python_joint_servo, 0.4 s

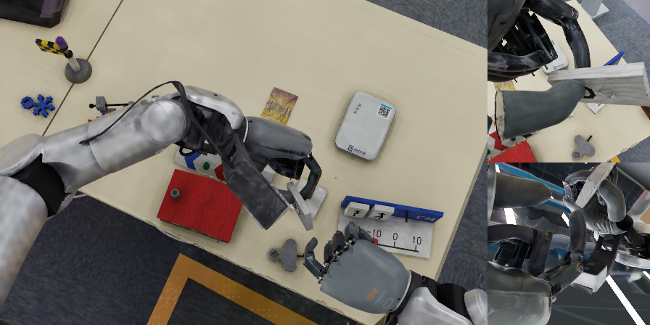R joints -50 -32 58 -111 71 -12 -28, 319 -40 336, 67 46 -59, -46 87 17, 21, tips -44 150 33, -12 171 84, -19 121 31, -40 123 35, -59 115 34. L joints -52 19 -47 -93 27 -42 30, 364 27 309, -48 -48 -73, -73 68 4, 8, tips 45 -121 79, 40 -141 116, 16 -111 61, -1 -116 67, -23 -112 66. Camera 140 -5 1228, 25 13 -96, 47 -88 0
right.servo_j([-0.875, -0.557, 1.019, -1.931, 1.247, -0.212, -0.491])
right.gripper.move(0.021)
right.move_thumb(-0.044, 0.150, 0.033)
right.move_index(-0.012, 0.171, 0.084)
right.move_middle(-0.019, 0.121, 0.031)
right.move_ring(-0.040, 0.123, 0.035)
right.move_little(-0.059, 0.115, 0.034)
left.servo_j([-0.905, 0.338, -0.815, -1.623, 0.465, -0.729, 0.529])
left.gripper.move(0.008)
left.move_thumb(0.045, -0.121, 0.079)
left.move_index(0.040, -0.141, 0.116)
left.move_middle(0.016, -0.111, 0.061)
left.move_ring(-0.001, -0.116, 0.067)
left.move_little(-0.023, -0.112, 0.066)

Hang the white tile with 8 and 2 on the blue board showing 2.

right.servo_j([-1.040, -0.535, 1.147, -1.937, 1.241, -0.245, -0.453])
right.gripper.move(0.024)
right.move_index(-0.012, 0.170, 0.084)
left.servo_j([-1.039, 0.331, -0.894, -1.510, 0.566, -0.838, 0.513])
left.gripper.move(0.000)
left.move_index(0.040, -0.140, 0.116)
